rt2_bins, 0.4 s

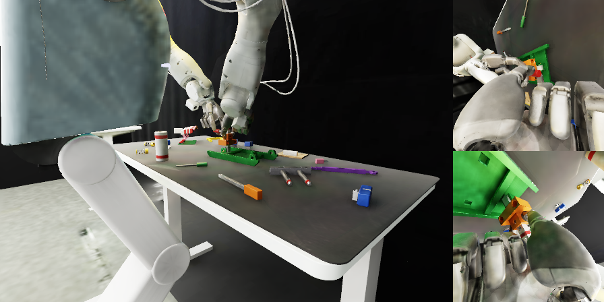R 460 22 78, -6 50 -86, -99 -11 0, 25, tips -36 -79 201, -33 -110 201, -18 -75 101, 2 -78 93, 20 -85 82. L 453 88 96, -54 -55 -63, 69 13 -71, 11, tips -41 91 191, -42 110 193, -21 77 100, 0 79 94, 18 86 83. Camera -139 -683 200, 63 75 -19, 77 -64 0

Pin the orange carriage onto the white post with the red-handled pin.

0 128 128 133 128 128 128 255 128 128 128 128 128 128 128 128 128 128 128 128 128 128 128 127 128 128 128 128 128 255 128 128 128 128 128 128 128 128 128 128 128 128 128 128 128
